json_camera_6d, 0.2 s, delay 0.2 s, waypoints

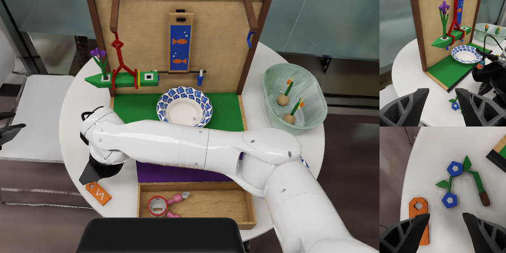R -229 113 838, -30 30 91, 70 -58 42, 37. L -372 -12 664, 55 -29 79, 76 57 -31, 30. Camera 847, 6 -53 -84
{"right": {"position": [-0.229, 0.113, 0.838], "rotation": [-0.648, -0.761, 0.037, 0.701, -0.576, 0.420], "gripper": 0.037}, "left": {"position": [-0.372, -0.012, 0.664], "rotation": [0.358, -0.765, -0.535, 0.758, 0.573, -0.312], "gripper": 0.030}}

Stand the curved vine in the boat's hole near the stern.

{"right": {"position": [-0.233, 0.118, 0.864], "rotation": [-0.651, -0.759, 0.024, 0.699, -0.586, 0.410], "gripper": 0.038}, "left": {"position": [-0.371, -0.013, 0.664], "rotation": [0.359, -0.763, -0.537, 0.759, 0.573, -0.308], "gripper": 0.030}}
